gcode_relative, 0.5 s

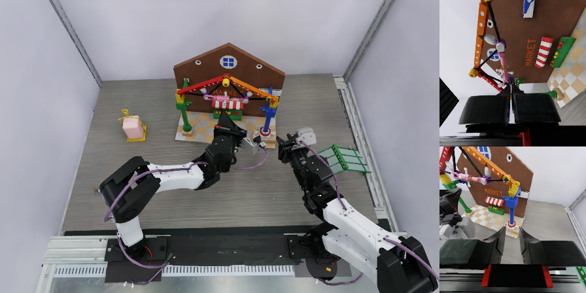R 312 -193 198, 97 25 0, 25 -97 1, 30. L 384 1 229, 96 -27 -2, -1 3 -100, 0. Camera -162 7 966, 50 1 -87, -1 -100 -2

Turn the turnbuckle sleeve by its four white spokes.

T1 G91 G1 X0.0 Y0.0 Z0.0 A0.0 B0.0 C0.0 S29.9
T2 G91 G1 X0.3 Y-0.2 Z15.7 A0.0 B-0.3 C0.4 S0.0
